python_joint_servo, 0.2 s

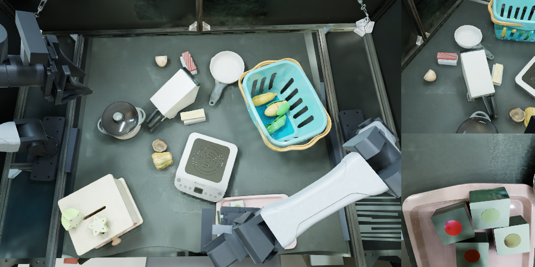R joints 28 132 108 -65 0 35, -241 -132 47, -1 2 -100, 100 -6 -1, 53. L joints 29 43 57 -50 0 0, 96 272 252, 35 -72 -60, -90 -43 0, 47. Camera -184 0 768, 28 1 -96, -2 -100 -1
right.servo_j([0.496, 2.312, 1.889, -1.130, 0.003, 0.614])
right.gripper.move(0.053)
left.servo_j([0.500, 0.757, 0.989, -0.878, 0.003, 0.002])
left.gripper.move(0.047)

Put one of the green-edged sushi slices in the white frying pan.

right.servo_j([0.489, 2.320, 1.849, -1.089, 0.014, 0.593])
